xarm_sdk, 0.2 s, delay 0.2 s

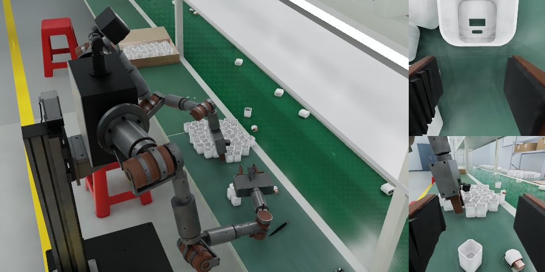R 475 -120 149, 23 97 0, 97 -23 0, 50. L 475 144 37, 20 -3 -98, -17 -99 0, 42. Camera -241 -1458 1342, 30 77 -56, 93 -37 0
right.set_servo_cartesian([475.2, -120.0, 149.3, 139.6, -89.9, 117.0])
right.set_gripper_position(591)
left.set_servo_cartesian([474.5, 143.6, 36.7, 179.9, -11.5, -9.5])
left.set_gripper_position(498)

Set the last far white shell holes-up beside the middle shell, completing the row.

right.set_servo_cartesian([475.0, -120.1, 149.0, 131.2, -89.8, 125.4])
left.set_servo_cartesian([494.3, 140.7, 37.2, 179.5, -11.9, -9.4])
left.set_gripper_position(503)
